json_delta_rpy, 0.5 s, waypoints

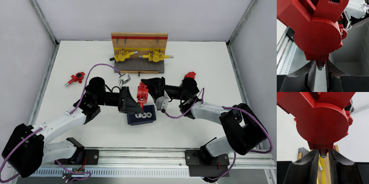R 270 -2 237, 9 99 8, 35 -11 93, 17. L 137 8 245, -6 -100 -7, -24 -6 97, 17. Camera -174 16 938, 50 0 -87, 1 -100 0

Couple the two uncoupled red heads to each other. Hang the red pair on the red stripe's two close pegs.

{"right": {"position": {"x": 2.4, "y": 0.6, "z": 6.1}, "rotation": {"roll": -0.4, "pitch": -4.7, "yaw": 1.0}, "grip": 0.00}, "left": {"position": {"x": -0.7, "y": -1.1, "z": 5.9}, "rotation": {"roll": 0.0, "pitch": 4.5, "yaw": 1.4}, "grip": 0.00}}
